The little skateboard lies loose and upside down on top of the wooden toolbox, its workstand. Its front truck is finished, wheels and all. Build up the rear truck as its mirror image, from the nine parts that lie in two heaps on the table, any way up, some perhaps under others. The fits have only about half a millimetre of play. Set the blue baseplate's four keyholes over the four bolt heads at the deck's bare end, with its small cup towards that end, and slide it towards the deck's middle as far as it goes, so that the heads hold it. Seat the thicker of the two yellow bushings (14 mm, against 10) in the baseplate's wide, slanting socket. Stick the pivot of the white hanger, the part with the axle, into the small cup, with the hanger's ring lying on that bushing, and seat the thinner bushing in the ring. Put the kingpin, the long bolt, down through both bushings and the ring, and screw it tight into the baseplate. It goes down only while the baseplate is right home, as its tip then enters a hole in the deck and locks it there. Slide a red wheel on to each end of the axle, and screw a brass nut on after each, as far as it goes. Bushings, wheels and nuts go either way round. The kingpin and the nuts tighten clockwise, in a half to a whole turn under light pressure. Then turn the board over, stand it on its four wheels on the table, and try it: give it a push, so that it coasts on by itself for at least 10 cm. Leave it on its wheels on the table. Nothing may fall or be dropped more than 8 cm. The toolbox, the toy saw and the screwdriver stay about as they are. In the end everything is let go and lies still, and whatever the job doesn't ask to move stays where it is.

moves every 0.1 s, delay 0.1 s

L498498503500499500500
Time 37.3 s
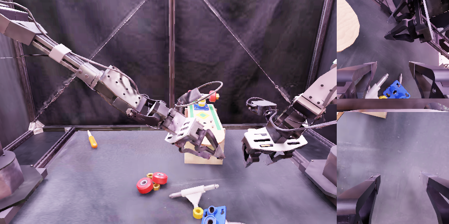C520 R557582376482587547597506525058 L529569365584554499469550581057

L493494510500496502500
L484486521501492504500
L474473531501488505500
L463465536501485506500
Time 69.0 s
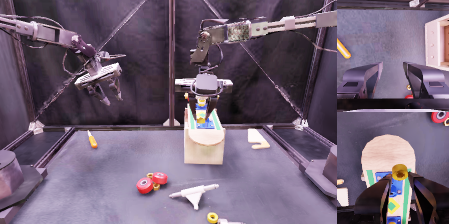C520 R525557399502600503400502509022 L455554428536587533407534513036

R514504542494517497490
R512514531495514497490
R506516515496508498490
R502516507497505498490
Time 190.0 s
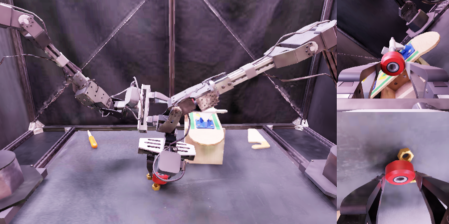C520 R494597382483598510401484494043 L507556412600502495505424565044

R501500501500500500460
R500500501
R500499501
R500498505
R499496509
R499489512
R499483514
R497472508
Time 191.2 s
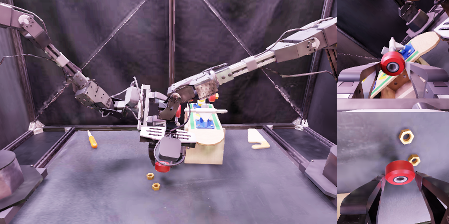C520 R496590387486598511401487496043 L507556412600502495505424565044

R493484497500498503490
R494486498500499503490
R494487498500499503490
R494487498500499503490
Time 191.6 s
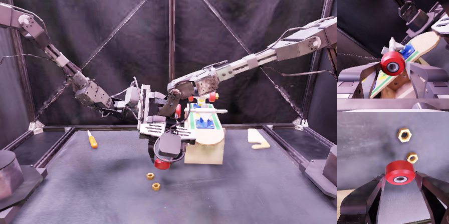C520 R496589387487599510401487495043 L507556412600502495505424565044

R493487497500499504490
R495491498
R497494498
R498497498
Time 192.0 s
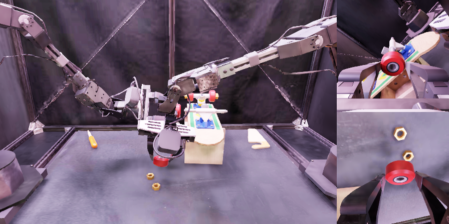C520 R495586387484598510401485495043 L507556412600502495505424565044

R499499498
R499499498
R499500498
hold
hold
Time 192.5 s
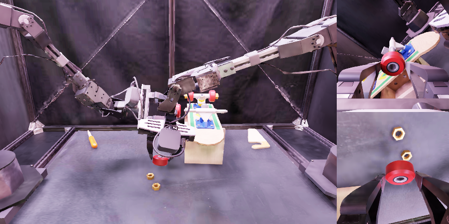C520 R494585387483598510401484495043 L507556412600502495505424565044

hold
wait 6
R505497495
R509495490
R524486480
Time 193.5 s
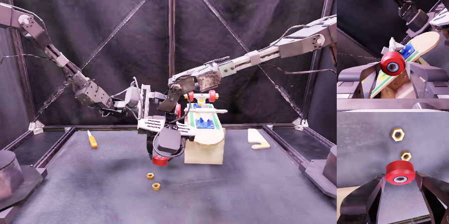C520 R494585386483598510402483494043 L507556412600502495505424565044

R537480474498500499490
R551473476490502502490
R560471482482505504490
R562470494473511511490
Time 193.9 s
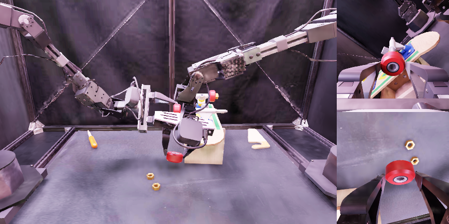C520 R507576377480598503402480495043 L507557412600502495505424565044

R562473506466516515490
R558475517465522522490
R553477522467527525490
R548479527472533528490
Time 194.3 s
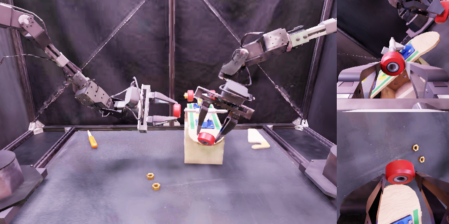C520 R527563379457586473410461520043 L507557412600502495505424565044

R546482531474538529490
R543486537479545529490
R541490542481550527490
R536499543485549522490
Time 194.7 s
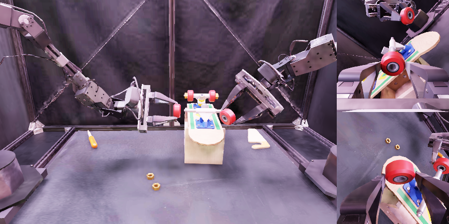C520 R541552391418554483449443565043 L507557412600502495505424565044

R533508544487547517490
R522517537489535510490
R514526530490523504490
R504526517491512501490
